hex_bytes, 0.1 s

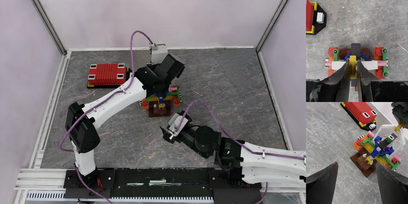R 30 715 336, -73 13 67, 61 -33 72, 60. L 2 716 542, -5 55 83, 100 -2 7, 9. Camera 956, -3 86 50, 100 3 0

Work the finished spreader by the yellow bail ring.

800800800800800800487800800800800800800FFF
